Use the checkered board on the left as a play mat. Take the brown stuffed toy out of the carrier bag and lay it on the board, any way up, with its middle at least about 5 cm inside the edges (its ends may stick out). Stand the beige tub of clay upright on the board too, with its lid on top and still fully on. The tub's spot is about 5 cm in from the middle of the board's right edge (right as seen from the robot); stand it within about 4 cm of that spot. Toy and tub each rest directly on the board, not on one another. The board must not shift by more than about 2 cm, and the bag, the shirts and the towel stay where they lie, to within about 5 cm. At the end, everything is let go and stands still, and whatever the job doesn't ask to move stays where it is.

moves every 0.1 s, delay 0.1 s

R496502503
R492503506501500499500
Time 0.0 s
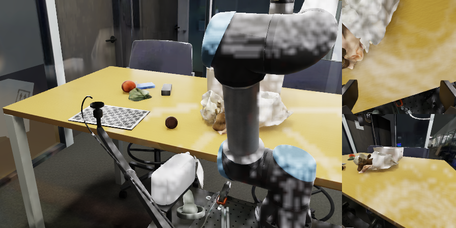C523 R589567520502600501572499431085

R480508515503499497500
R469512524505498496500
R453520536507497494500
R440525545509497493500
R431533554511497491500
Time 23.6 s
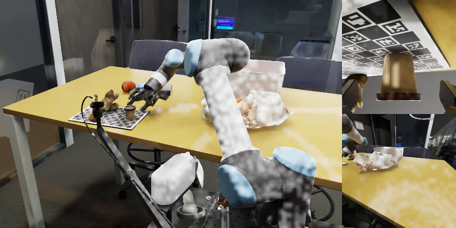C523 R457628575441553438572499431085

R511458512
R507470508
R504481504
R502488503
R501493502
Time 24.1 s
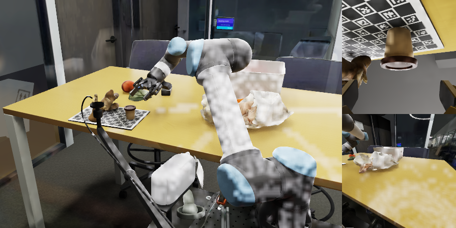C523 R459619578441552438572499431085

R501495501
R500497501
R500498501
hold
hold
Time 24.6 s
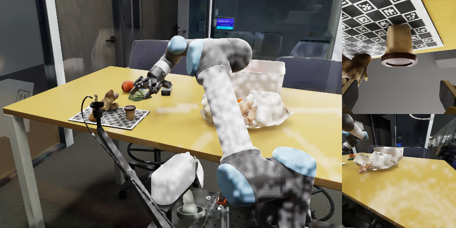C523 R459618578441553438572499431085

hold
hold
hold
hold
hold
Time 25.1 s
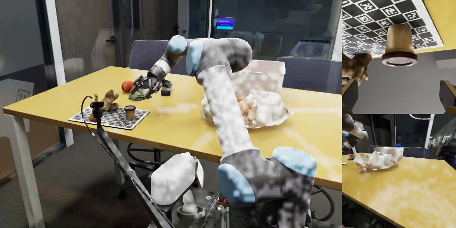C523 R459617578441553439572500431085

hold
hold
hold
hold
hold
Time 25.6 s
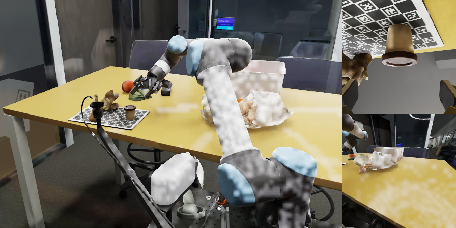C523 R459617578441553439572500431085

hold
hold
hold
hold
hold
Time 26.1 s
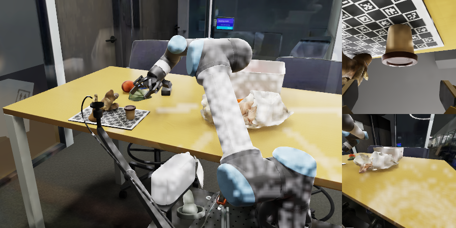C523 R459617578441553439572500431085

done
